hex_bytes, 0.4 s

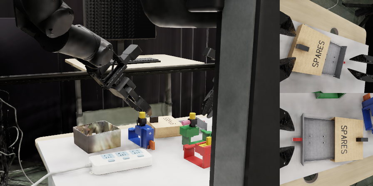R 245 349 1226, -48 86 -14, -28 0 96, 31. L 19 322 1153, 57 73 38, 55 0 -83, 42. Camera 400, 0 21 98, 100 0 0

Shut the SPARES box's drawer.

7FE80B938800800800A6C7F480D9537F27DE7F48A3
